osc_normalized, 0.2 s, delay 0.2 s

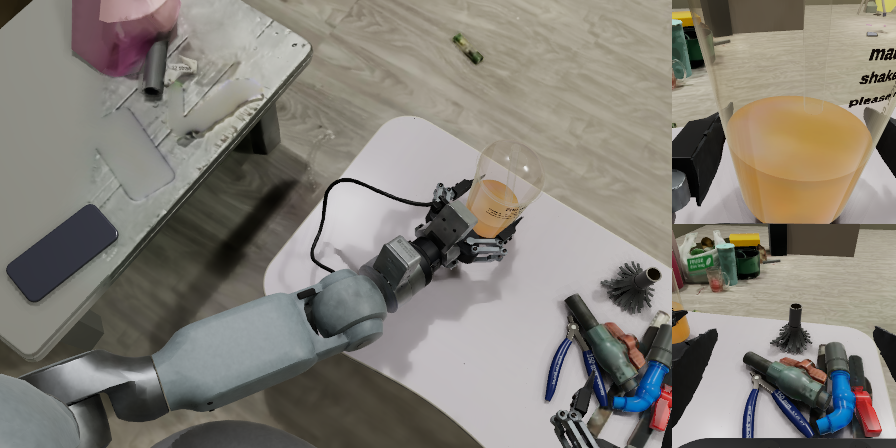R 424 -201 138, 96 16 -24, 16 -99 -1, 92. L 604 49 24, 95 -26 -19, -27 -96 0, 80. Camera 134 11 930, 31 22 -93, 58 -82 0

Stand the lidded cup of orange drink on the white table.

[0.000, 0.000, 0.000, 0.000, 0.000, 0.000, -1.00, 0.000, -0.003, -0.013, 0.000, 0.000, 0.000, -0.67]
